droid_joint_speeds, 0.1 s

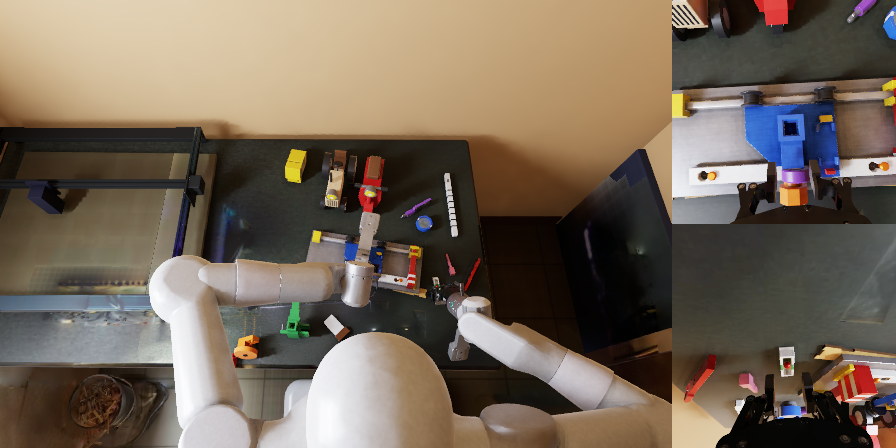R joints 22 67 -55 -123 -80 -29 54, 374 -229 42, 50 6 -86, -11 99 0, 25. L joints -80 18 105 -101 -134 4 68, 432 -14 81, 48 -9 -87, -17 -98 0, 31. Camera 36 52 1191, 42 0 -91, 0 -100 0

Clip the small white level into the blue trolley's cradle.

[0.01, -0.11, -0.04, 0.15, -0.10, -0.02, -0.06, 0.65, 0.00, 0.00, 0.00, 0.00, 0.00, 0.00, 0.00, 0.55]
